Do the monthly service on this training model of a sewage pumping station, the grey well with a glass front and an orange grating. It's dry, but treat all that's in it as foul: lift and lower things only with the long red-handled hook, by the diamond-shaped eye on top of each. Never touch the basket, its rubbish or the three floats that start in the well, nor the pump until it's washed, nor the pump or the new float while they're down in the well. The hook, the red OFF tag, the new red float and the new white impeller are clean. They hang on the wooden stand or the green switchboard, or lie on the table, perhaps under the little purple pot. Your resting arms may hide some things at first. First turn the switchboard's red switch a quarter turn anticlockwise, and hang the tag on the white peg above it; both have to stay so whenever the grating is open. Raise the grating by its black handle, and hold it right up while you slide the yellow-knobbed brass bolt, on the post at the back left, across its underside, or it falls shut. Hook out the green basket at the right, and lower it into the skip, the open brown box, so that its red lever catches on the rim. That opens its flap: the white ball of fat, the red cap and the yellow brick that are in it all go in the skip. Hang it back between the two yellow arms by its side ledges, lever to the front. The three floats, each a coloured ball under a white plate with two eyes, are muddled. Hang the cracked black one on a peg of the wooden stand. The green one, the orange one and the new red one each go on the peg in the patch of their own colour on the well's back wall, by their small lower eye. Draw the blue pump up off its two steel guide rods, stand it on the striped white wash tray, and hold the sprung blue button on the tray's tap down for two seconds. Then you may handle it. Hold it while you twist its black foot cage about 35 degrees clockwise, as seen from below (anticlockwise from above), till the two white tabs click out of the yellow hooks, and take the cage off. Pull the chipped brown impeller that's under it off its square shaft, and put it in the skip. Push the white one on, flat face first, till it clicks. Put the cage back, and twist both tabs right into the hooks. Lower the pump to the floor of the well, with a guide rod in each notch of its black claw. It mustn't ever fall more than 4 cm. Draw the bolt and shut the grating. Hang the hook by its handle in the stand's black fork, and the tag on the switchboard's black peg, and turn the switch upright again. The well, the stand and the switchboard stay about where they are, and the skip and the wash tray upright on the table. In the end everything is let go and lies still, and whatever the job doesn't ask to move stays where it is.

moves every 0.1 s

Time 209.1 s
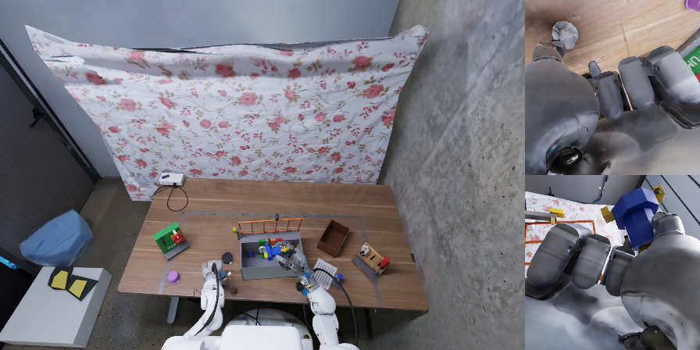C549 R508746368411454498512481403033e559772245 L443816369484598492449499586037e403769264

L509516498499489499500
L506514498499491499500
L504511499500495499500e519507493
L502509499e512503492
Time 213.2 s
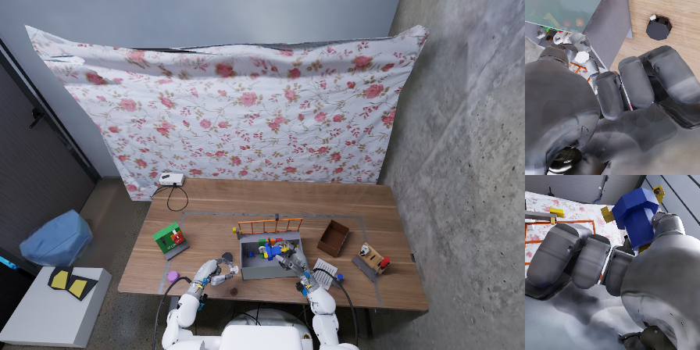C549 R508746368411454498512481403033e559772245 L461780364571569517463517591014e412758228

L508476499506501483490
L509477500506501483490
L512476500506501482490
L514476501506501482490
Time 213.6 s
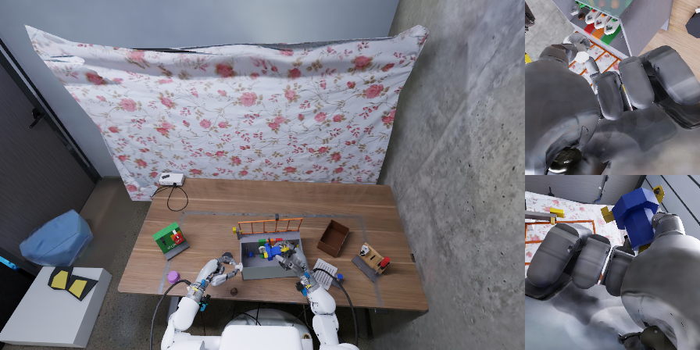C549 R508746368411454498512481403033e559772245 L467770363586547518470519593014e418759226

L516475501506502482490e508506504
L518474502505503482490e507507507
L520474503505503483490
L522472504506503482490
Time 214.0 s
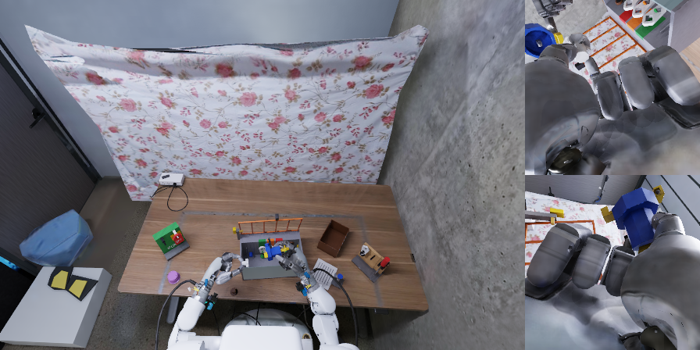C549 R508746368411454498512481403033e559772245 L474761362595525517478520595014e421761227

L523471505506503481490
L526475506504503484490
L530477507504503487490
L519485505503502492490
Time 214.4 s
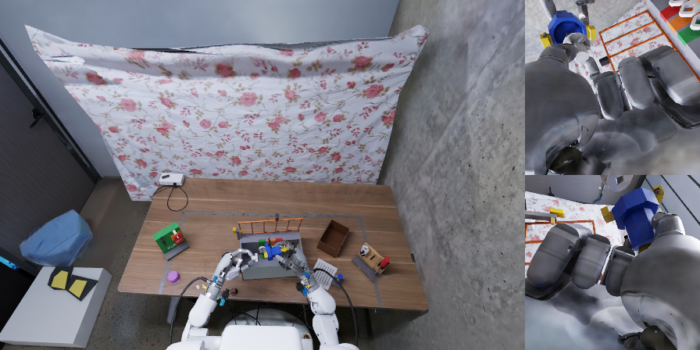C549 R508746368411454498512481403033e559772245 L485751363599501512488519597014e427765232

L507493503501500497490
L500499502
L499498502
L499498502
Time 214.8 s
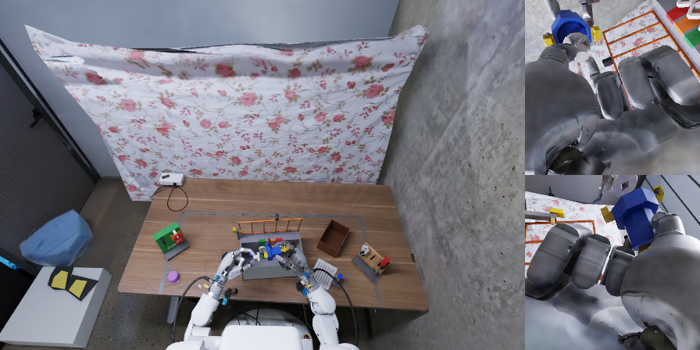C549 R508746368411454498512481403033e559772245 L486750364599499512488519597014e428766232

L499498502
L499499501
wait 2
L500499500493501499490
L500499500485502498490
L500498499482503497490
L499498498482503497490
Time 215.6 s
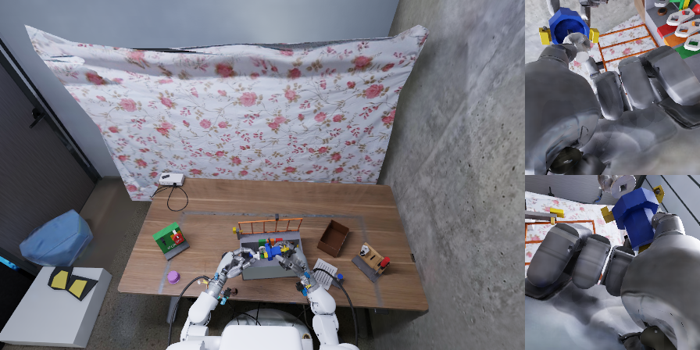C549 R508746368411454498512481403033e559772245 L486750365599499511490536593014e428765231

L499498498482503497490
L499496499483503498490
L499495500483503498490
L499495501483502497490
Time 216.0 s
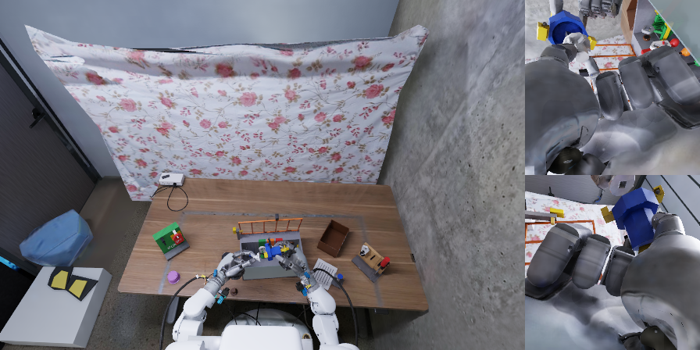C549 R508746368411454498512481403033e559772245 L486751364600498506496560580014e427768235

L498495502484502497490
L498494502484502497490e502520548
L497494503483502498490e501520559
L494495503484502499490
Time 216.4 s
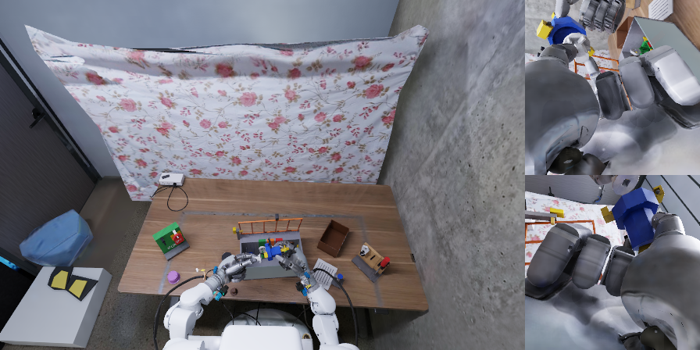C549 R508746368411454498512481403033e559772245 L487750362600494502503580560014e427775254

L493495506492500500490
L490502506487500500490e445492535
L490504505481501499490e435485540
L490504505477502499490e421472541
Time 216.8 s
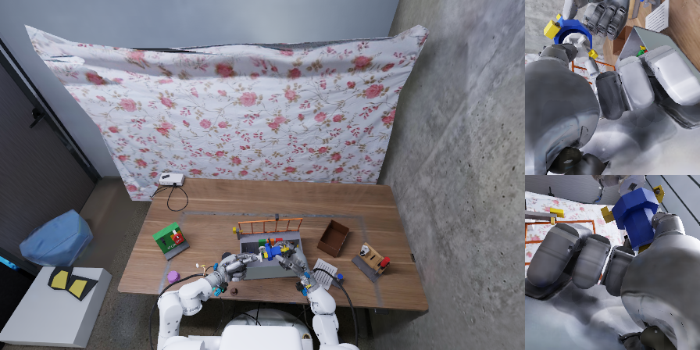C549 R508746368411454498512481403033e559772245 L488749363600492500507586550014e413773265

L489504505474502498490e412458540
L488506506471502499490e411446538
L489510506470502499490e421440536
L490511507473502500490e438440532
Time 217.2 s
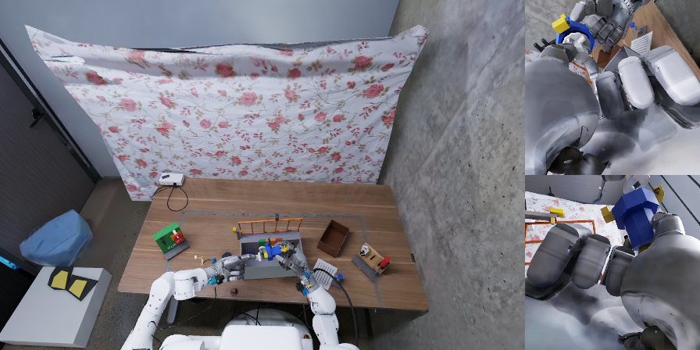C549 R508746368411454498512481403033e559772245 L486748363599488499512597519014e387757278

L493510507478502501490
L496506504481502499490
L497504504482502499490e474451522
L497503504481502498490e475445522
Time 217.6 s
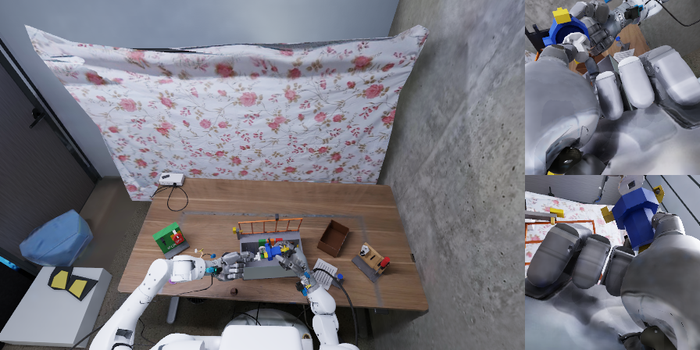C549 R508746368411454498512481403033e559772245 L486749363599485498515598491014e375740287

L496505504481502499490
L496505504489500500490
L497504504497499501490e496486505
L499502501e498492501
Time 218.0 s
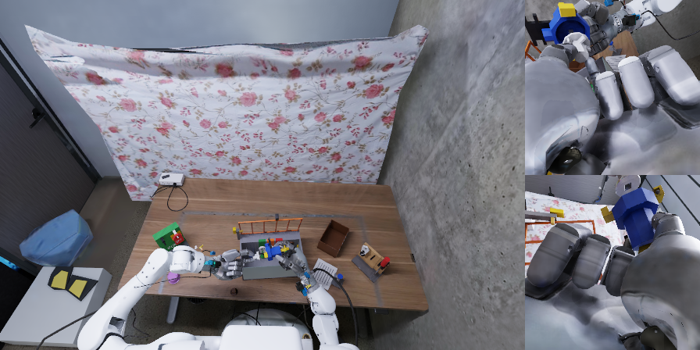C549 R508746368411454498512481403033e559772245 L485749364599485499515596478014e372729293

L499502500
hold
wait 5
L507499503499501501490
L514498505498501502490
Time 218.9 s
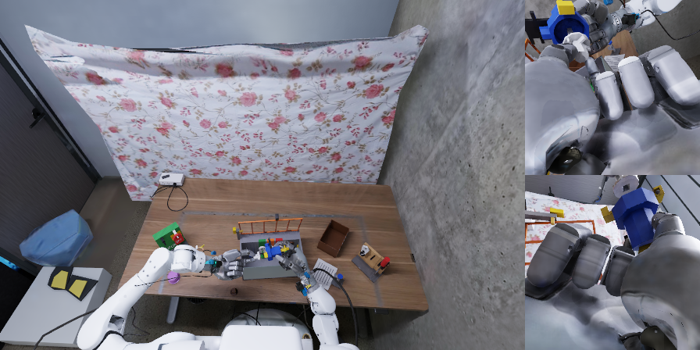C549 R508746368411454498512481403033e559772245 L486750364599485500514596477014e372728294

L514497505e499484518
L512497502e498483513
L509499502
L509499501
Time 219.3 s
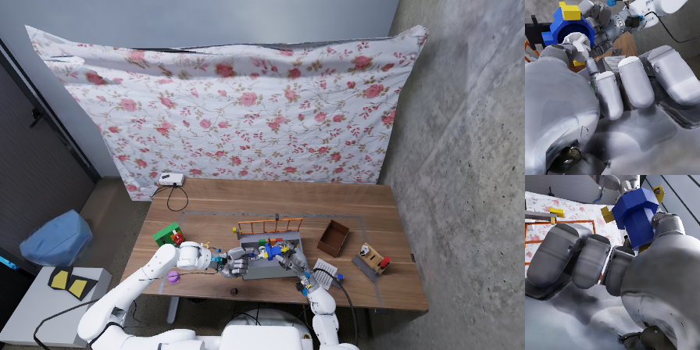C549 R508746368411454498512481403033e559772245 L491749366599487499512596476014e372724299

L509498501e501496508
L509497501e500493507
L506498501
L507498501
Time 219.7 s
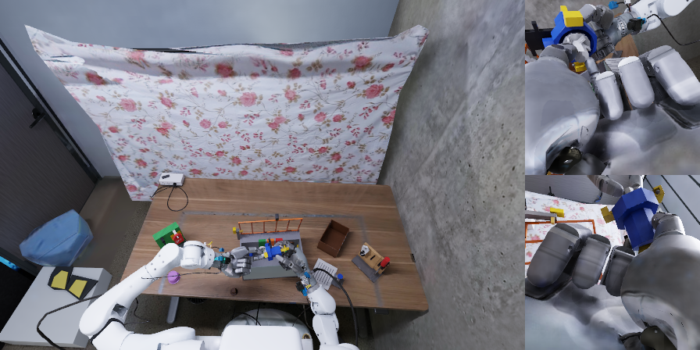C549 R508747368411454498512481402033e559772245 L494749366599487499512596476014e372723302

L508498501
L508498501e500495507
L504498501e499492504
hold
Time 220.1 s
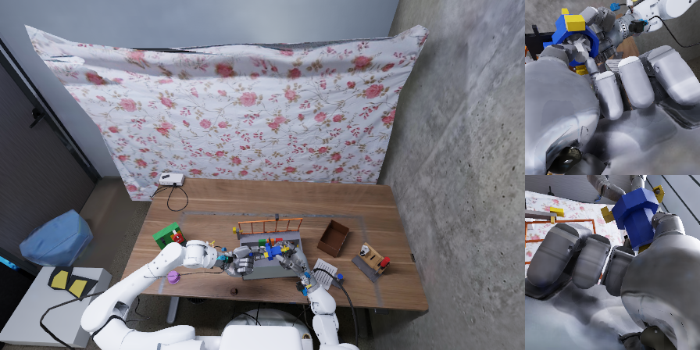C549 R508746368411454498512481402033e559772245 L496748367599487499513596476014e373722304

hold
hold
L501499500500500500515
L501499500500500500515
L500499500500500500512
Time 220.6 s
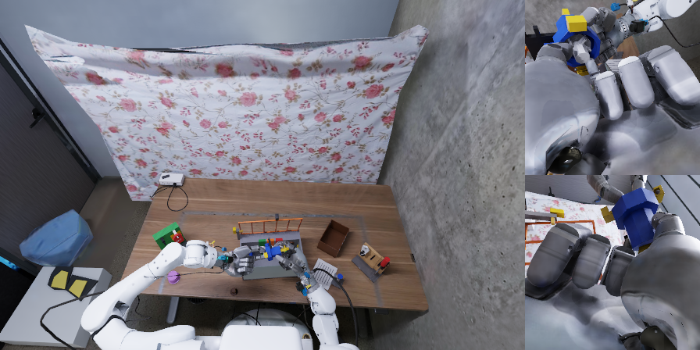C549 R508747368411454498512481402033e559772245 L496748367599487499512596476021e373722304

hold
hold
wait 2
L487503498
L474505495
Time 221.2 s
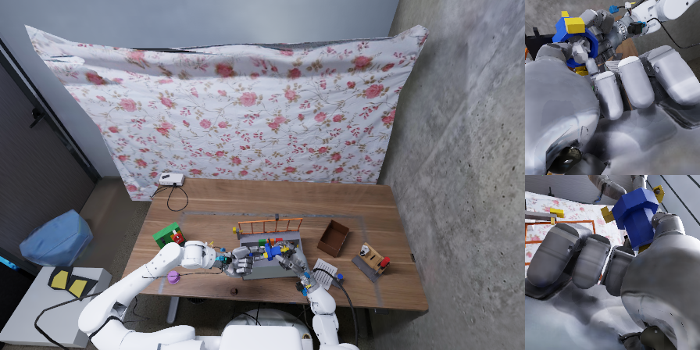C549 R508746368411454498512481402033e559772245 L494748365599486498514596476023e372720302

L466515502504502504500
L467523509509504508500
L473526513511505510500
L478525514512507510500e506530504
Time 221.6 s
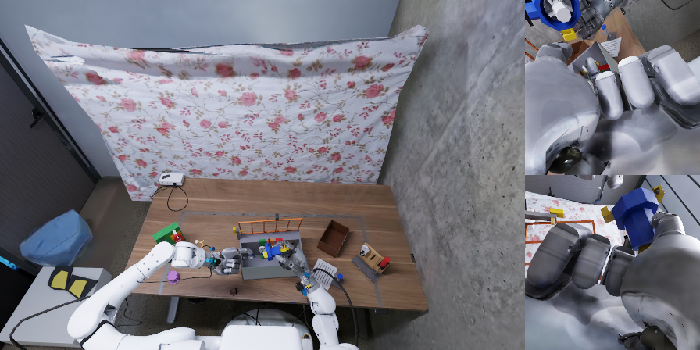C549 R508746368411454498512481402033e559772245 L482757369599498490501599489023e370715298

L482523514513509509500e509539507
L482521514513509508500
L482520512512509509500
L482521511512510509500
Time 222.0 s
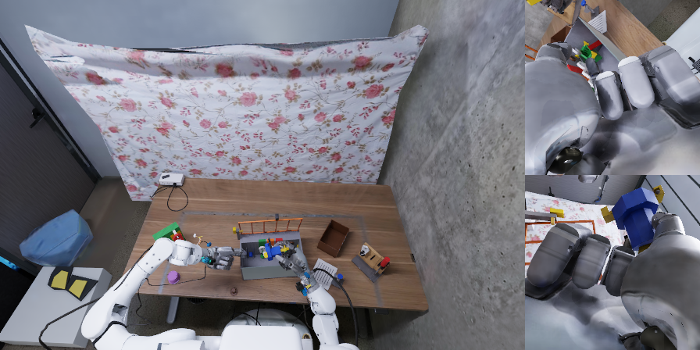C549 R508746368411454498512481402033e559772245 L474767374596515477487599509023e373727301

L483520511512511508500
L484518510512511508500
L485518508511512508500e497492501
L486517505510513508500e491477499
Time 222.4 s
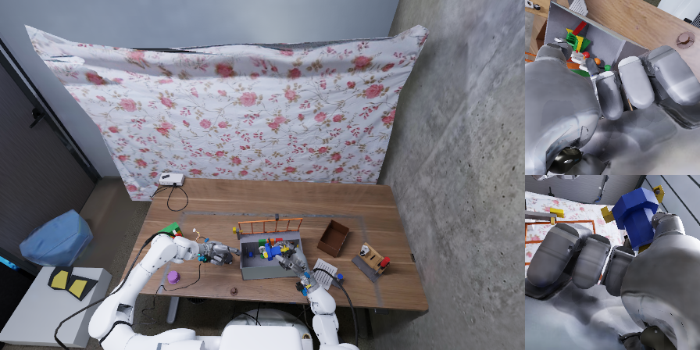C549 R508746368411454498512481402033e559772245 L467775379589532466478593530023e375730302

L484521503510513510500
L486522502509513510500
L486521502509514510500
L486521503509514510500
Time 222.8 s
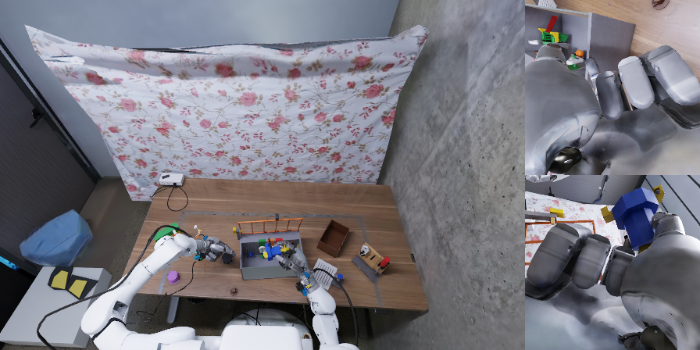C549 R508746368411454498512481402033e559772245 L460783382575550457473583549023e373724302

L487521502509513511500
L488521502509513511500
L489519502508513510500
L489519502508513510500e502506501
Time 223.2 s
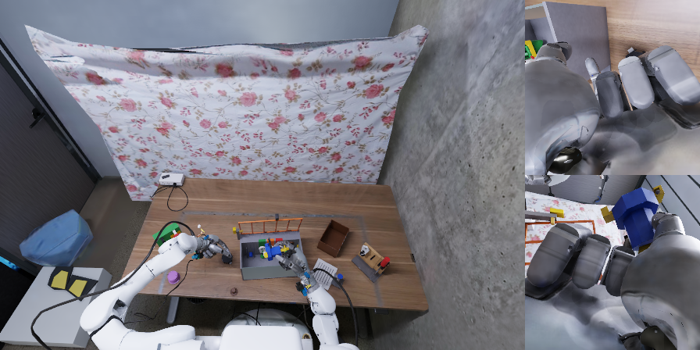C549 R508746368411454498512481402033e559772245 L455789384560565453472572563023e372722303

L489519503508513511500e503508502
L491519503508513511500
L492518503507513511500
L492517503507512512500
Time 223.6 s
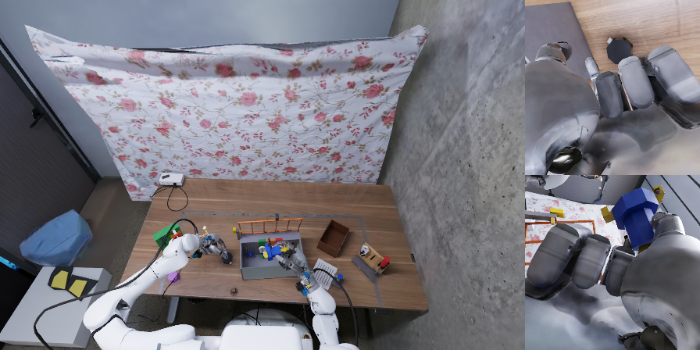C549 R508746368411454498512481402033e559772245 L450797387537581454474556578023e373724304

L493517504508512512500
L495517503508513512500
L496516502508513512500
L496516502508512512500e504511501
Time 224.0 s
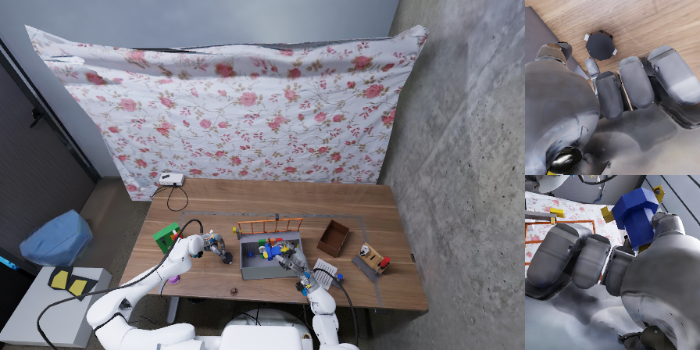C549 R508746368411454498512481402033e559772245 L446802389517590460479543588023e374725305

L497515502508512512500e505513501
L499516502507511512500
L500516503508511512500
L501516502508512512500
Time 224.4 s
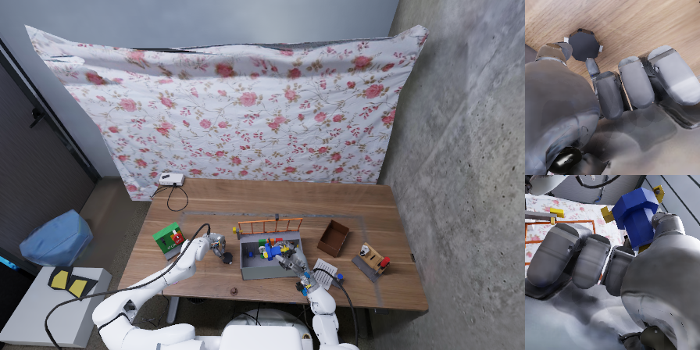C549 R508746368411454498512481402033e559772245 L444807392494596472487527595023e375729306

L501515502508511513500
L502514503508511513500
L504510500504507507500
L503509499503506506500
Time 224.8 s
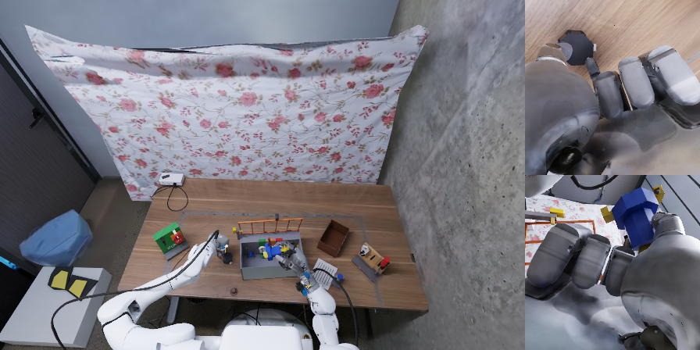C549 R508746368411454498512481402033e559772245 L444812394475596486498514599023e377732307

L500508504506506508500
L502510503506506508500
L502509499502503504500
L501508499502503504500
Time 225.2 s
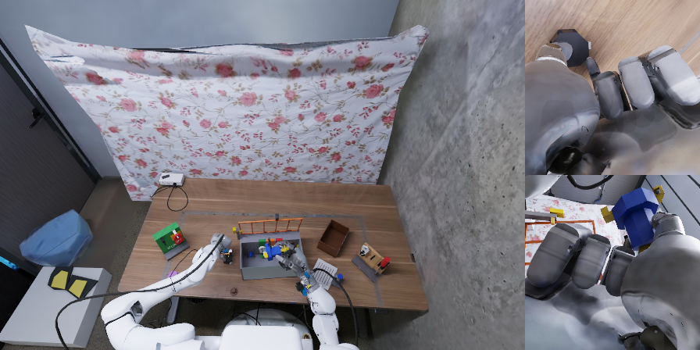C549 R508746368411454498512481402033e559772245 L444814396466594496504506600023e378735307

L500507503504505506500
L501509502505506507500
L501508501504504506500e505511498
L501506499502502503500e503508498
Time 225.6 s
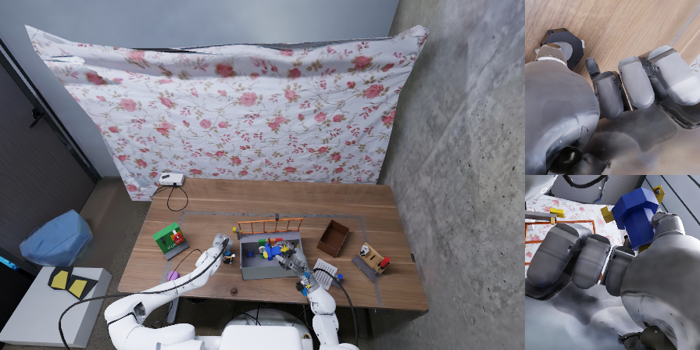C549 R508746368411454498512481402033e559772245 L445815397459591504510500599023e380737307

L501505498
L499502500
L498501500
hold
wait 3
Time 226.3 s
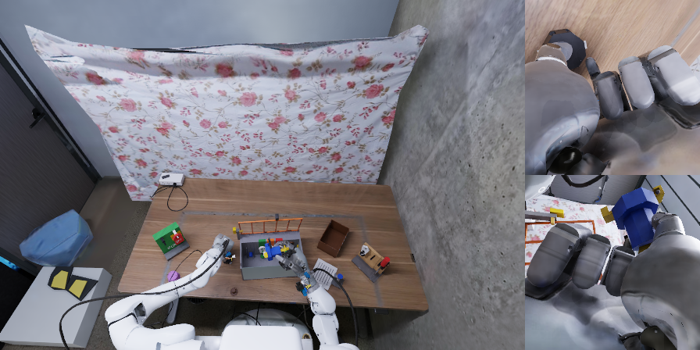C549 R508746368411454498512481402033e559772245 L445816397459591505510500599023e380738307

L500501500500500501540
L500501500500500501540
L501501499499500500534
L500500500500500500516
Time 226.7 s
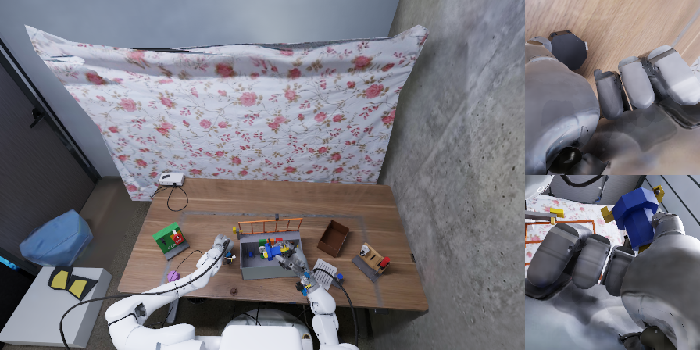C549 R508746368411454498512481402033e559772245 L445816397458591504510500599071e380738307

L500499501500500500508
hold
hold
hold
L501507498500501500500
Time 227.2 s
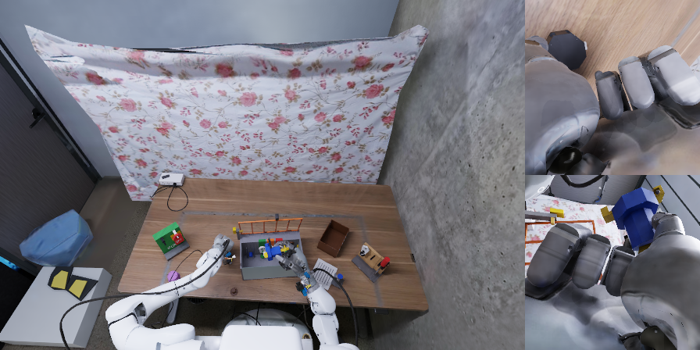C549 R508746368411454498512481402033e559772245 L445816397458591504510500599075e380738307

L502513497500502500500
L502517496
L502515495499502500500
L501509497
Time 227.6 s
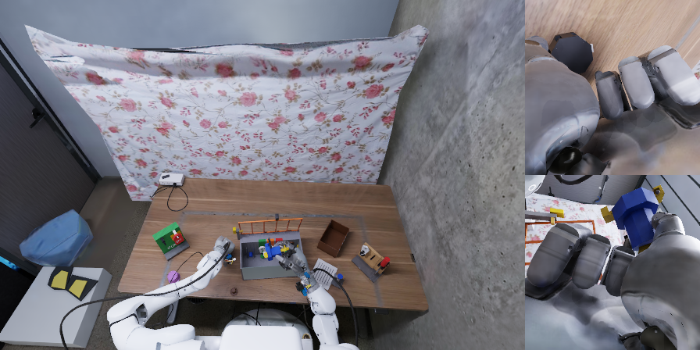C549 R508746368411454498512481402033e559772245 L445821396458591506513500599075e381739306

L500507498
L500508498
L501510498
L501510498
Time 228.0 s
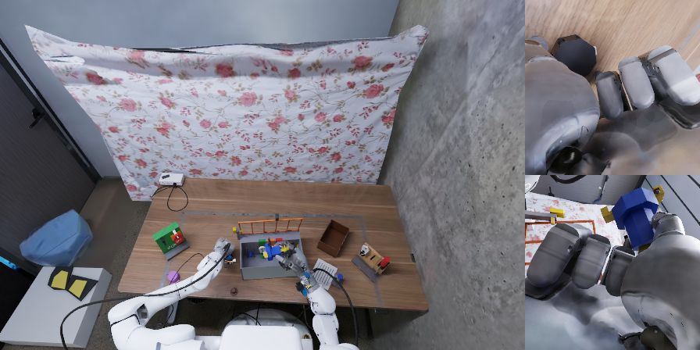C549 R508746368411454498512481402033e559772245 L445824396458591506513500599075e381740306

L500509498
L501507498
L501504499
L501502499
